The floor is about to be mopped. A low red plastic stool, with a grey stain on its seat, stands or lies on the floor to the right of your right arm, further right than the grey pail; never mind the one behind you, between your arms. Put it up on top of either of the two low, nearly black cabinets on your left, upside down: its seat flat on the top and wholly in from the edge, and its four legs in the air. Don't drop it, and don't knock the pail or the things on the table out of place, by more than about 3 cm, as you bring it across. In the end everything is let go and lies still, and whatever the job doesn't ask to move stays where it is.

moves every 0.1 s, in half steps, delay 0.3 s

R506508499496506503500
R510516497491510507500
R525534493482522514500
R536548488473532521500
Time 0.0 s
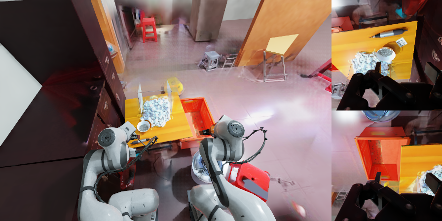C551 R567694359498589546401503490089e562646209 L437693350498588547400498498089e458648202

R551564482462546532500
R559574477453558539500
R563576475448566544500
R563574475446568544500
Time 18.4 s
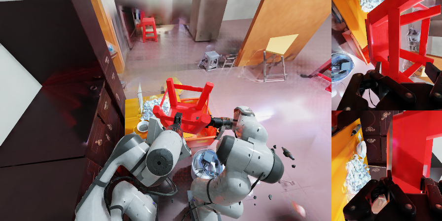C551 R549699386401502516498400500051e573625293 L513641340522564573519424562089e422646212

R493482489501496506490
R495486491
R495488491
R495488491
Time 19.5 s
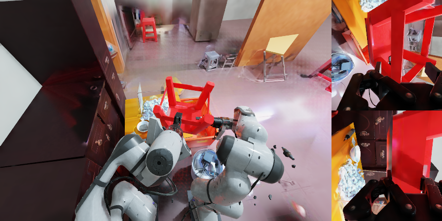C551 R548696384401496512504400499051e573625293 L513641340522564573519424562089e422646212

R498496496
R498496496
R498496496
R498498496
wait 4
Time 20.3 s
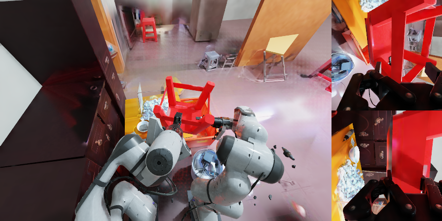C551 R548695383401496512504400499051e573625293 L513641340522564573519424562089e422646212

L505508509500498500500
L510518517502496500500
L519538541504494502500
L527556560504490502500
L529570576504488502500
L528574582502488502500
L523568575500490500500
L518558567500492500500
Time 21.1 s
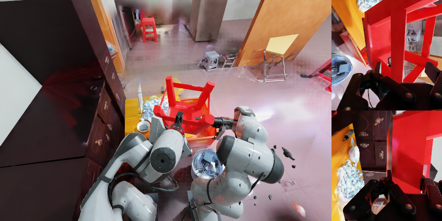C551 R548695383401496512504400499051e573625293 L516646346521563575520422560089e425643214

L512542550500494498500
L508532537500494498500
L503518523500494498500
L498510514500492498500
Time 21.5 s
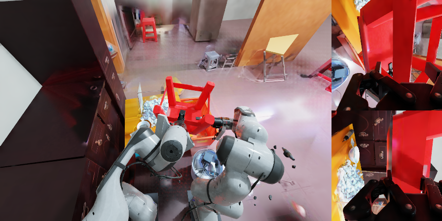C551 R548695383401496512504400499051e573625292 L519655356519563575520423560089e431638218

L497506508500492498500
L495504505500492498500
L495502505500494498500
L495502505500494498500
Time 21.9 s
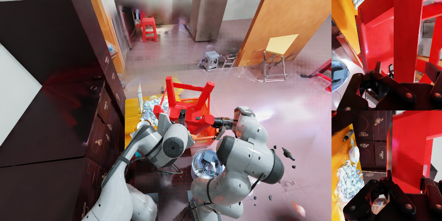C551 R548695383401496512504400499051e573625292 L520657358519563575520423560089e433636220

L495502505500494498500
L495502505500494498500
L495502505500494498500
L498504504502494498500
L500502504
hold
L502504500
L500504500
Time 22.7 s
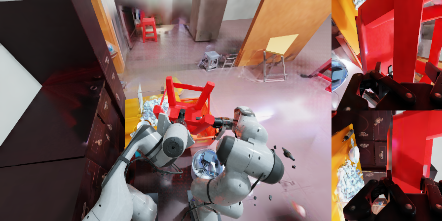C551 R548695383401496512504400499051e573625292 L519657359518563576519422560089e434636219

L500504500
L500504500
L500504500
L500504498
L502504498
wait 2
L500502500500500500460
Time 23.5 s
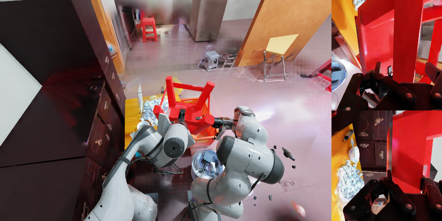C551 R548695383401496512504400499051e573625292 L519657359517563576518422560089e434636219

L500502500500500500460
L500502500500500500460
L500500500500500500460
L500500500500500500460
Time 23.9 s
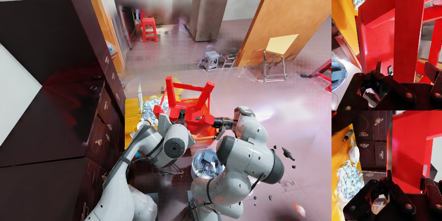C551 R548695383401496512504400499051e573625292 L520657359517563576518422560082e435636219

L500500500500500500460
L500500500500500500460
L500500500500500500460
L500498500500500500466
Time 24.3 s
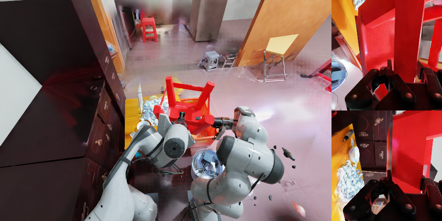C551 R548695383401496512504400499051e573625292 L520657359517563576518422560045e435636219

L500498500500500500466
L500498500500500500466
hold
hold
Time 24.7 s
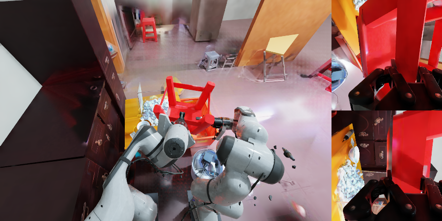C551 R548695383401496512504400499051e573625292 L520658359517563576518422560035e435636219

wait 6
R498512500500500498538
R498524500500500498538
R498544500500500498538
R500564502500500498530 L500494500
R503574504498500498521 L498486498
R503582504496500498511 L498476496
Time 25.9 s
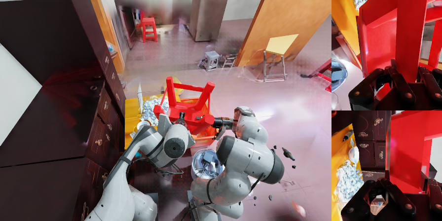C551 R547695383401495511505400498068e573625293 L520659359517564575518423561035e435636219

R503576504 L500466496506502497490
R503568504 L502460496506502497490
R518558502 L502460496506502497490
R530550500499500494500 L502460496506502497490
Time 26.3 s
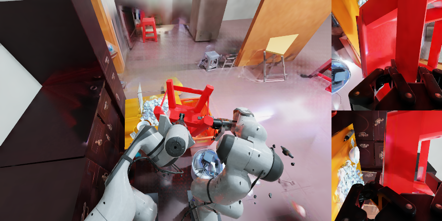C551 R547699383401494511506400498089e574626295 L519662359515565574519424563035e435635220

R563548496499500494500 L493452495507498495490
R594548491497500494500 L484444496505492495490
R616550490497498494500 L461430493501482494490
R624552489497498494500 L440418495499474494490
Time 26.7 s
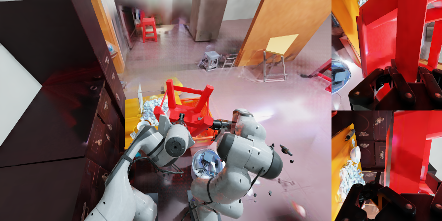C551 R549700383401493512507400498089e576627297 L519662359515565574519424563035e435635220

R612554491497496494500 L414398496499466492490
R595556493497496494500 L396384495499460492490
R571554497497494494500 L377370499501454494490
R555554497497494494500 L365364502503450494490
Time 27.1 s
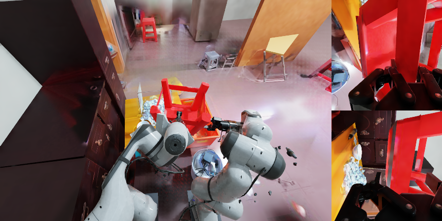C551 R565700380401493514506400497089e580629298 L512656359508567574511426566035e436636218

R534552498497494494500 L356364507504450497490
R522552499497496494500 L351368514506450499490
R516550498495496493500 L346374522506448503490
R512550497495496493500 L342380527505448505490
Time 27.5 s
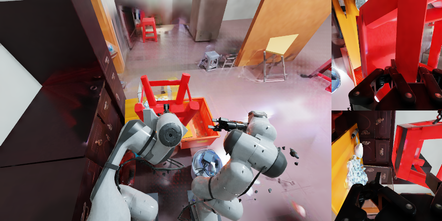C551 R573701380401493513507400497089e584631301 L492640359491568573493427568035e441638214

R513548495495496493500 L341388535503448504490
R513548495495496493500 L340394541503448504490
R513548495495496493500 L335404544503446504490
R512548497495496493500 L333410546503446504490
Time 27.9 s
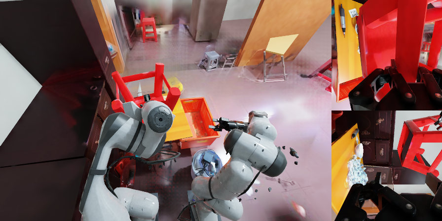C551 R573701380401493513507400497089e585631301 L468626360472567568477426563035e449636215

R512550497495496493500 L329420546502444504490
R512544499497498494500 L327426546502444504490
R510538501 L324434543502444504490
R510534501 L322440541502444504490
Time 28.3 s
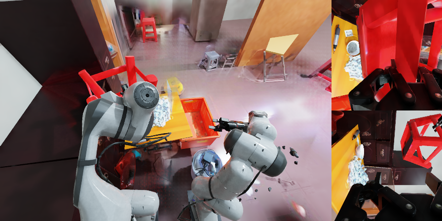C551 R573702380401494512506400498089e585632302 L443616364453567558461426554035e456631223

R508532499 L320450539502444502490
R508532499 L319456534502442502490
R508534499 L317464532502442502490
R508532499 L317470530502442504490
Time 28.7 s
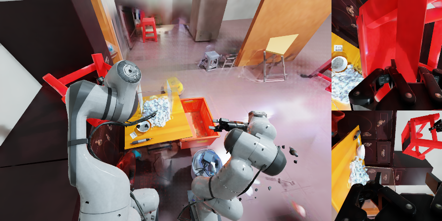C551 R574703380401494512506400498089e585632302 L416610367439568541446426541035e460625235

R508532499 L316482526503444504490
R508532499 L316492522503444504490
R508532499 L331508518503448506490
R508532499 L347518514501452506490
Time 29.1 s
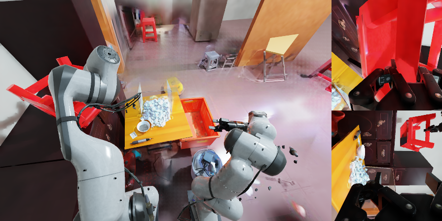C551 R574703380401494512506400498089e585632302 L389610369430568522436427523035e459621251

R508530501 L376532513501460508490
R505524505 L396540512501466510490
R501516506 L424546509501476510490
R500508504 L443548507501482510490
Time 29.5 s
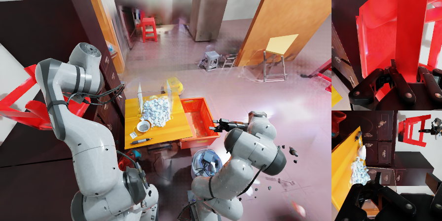C551 R574705379401495511505400499089e586633303 L365616369427569504432427505036e454620264

L465544508501492512490
R496498502 L481544506501498512490
R496498502 L489538505501502512490
R496498500 L494534501501504512490
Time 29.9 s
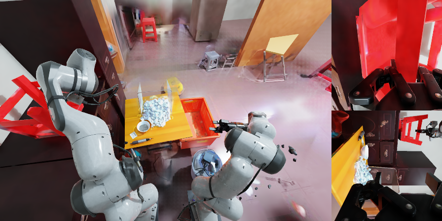C551 R575707380401496512504400499089e587633304 L356625369428569495431427497036e451620270

R496498500 L498530496501504510490
R496498500 L501532494501504508490
R496498500 L503526494501502506490
R496498500 L503522494
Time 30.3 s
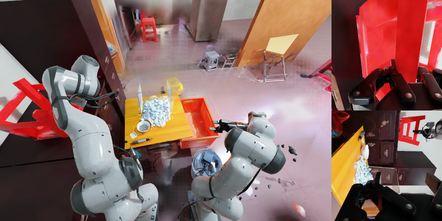C551 R575707380401496512504400499089e587633304 L354631371425566495434425496035e451620269

R496498500 L501518494
R496498500 L501516494
R496498500 L501514494
R496498500 L500514496
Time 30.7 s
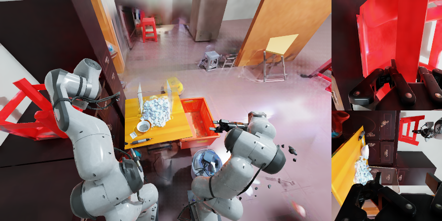C551 R575707380401496512504400499089e587633304 L354632371424565495435424496035e452620268

R496498500 L500512496
L500510496
L500506496
L500506498
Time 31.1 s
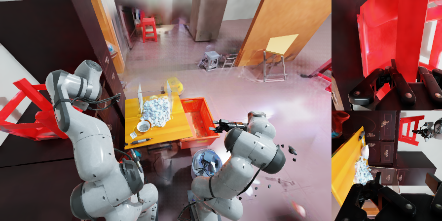C551 R575707380401496511504400499089e587633304 L355633370424565495435424496035e452620267

L498506498
L498506498
L498506498
L498506498
L498506498
L500506498
L500506498
L498506498
L498506498
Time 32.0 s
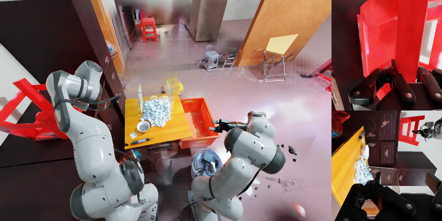C551 R575707380401497511503400499089e586633304 L355634370424564496436423496035e452620266

L498506498
L498506498
L498506498
L498506498498500500540
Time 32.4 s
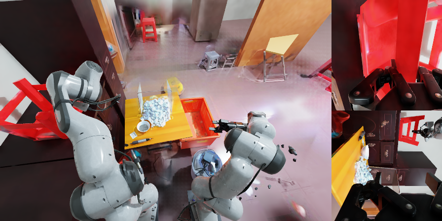C551 R575707380401497511503400499089e586633304 L355634370423564496436423496035e452620266

L498506498498500500540
L498504498498500500540
L504508500498500496540
L507510505498502496537
L509512507498502496528
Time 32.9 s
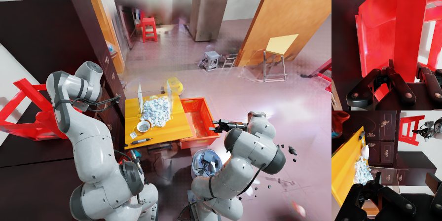C551 R575707380401497511503400499089e586633304 L354633370423563496437422496048e452620266

L509512507498502496520
L509512507498502496511
L509510507
L509510505
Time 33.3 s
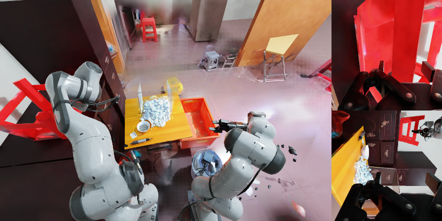C551 R575707380401497511503400499089e586633304 L353633369422563496437422496082e452620266

L509510505
L509512507
L509512507
L509512507497502496500
L509510507
L509510507
L519502508499502494500
L529494508499502494500
L549476510499502494500
L569462508497500494500
L590446509495498493500
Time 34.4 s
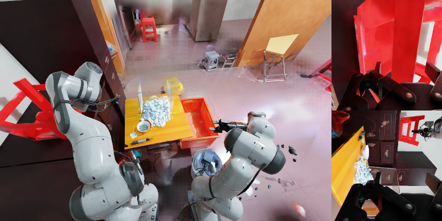C551 R575707380401497511503400499089e586633304 L354633369422563496438422496089e453620265

L602436508495498493500
L601436510495498493500
L594440509495498491500
L573454509495498491500
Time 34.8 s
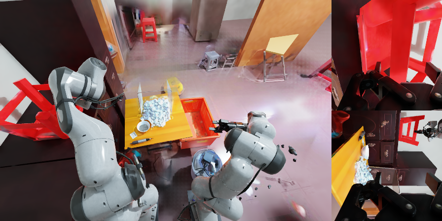C551 R575707380401497511503400499089e586633304 L362626370422562497438422495089e454620264

L557468511493498491500
L535488512493500491500
L522502515491500491500
L514510514491500491500
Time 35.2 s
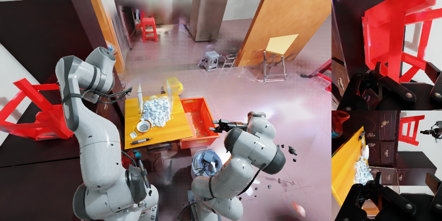C551 R575707380401497511503400499089e586633304 L375615370421562498438421494089e455620264

L512512514489500491500
L513512512491500491500
L515512512491500491500
L515512510491500493500
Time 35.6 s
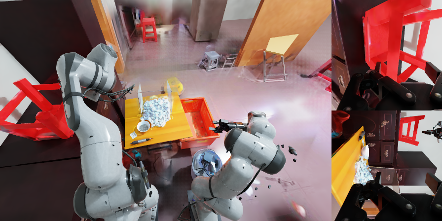C551 R575707380401497511503400499089e586633304 L376614370421562498438421493089e455620265

L515512510491500493500
L515512510491500493500
L515512510491500491500
L515512512491500491500
L513510512491500491500
L511508509493502493500
L511508507493502493500
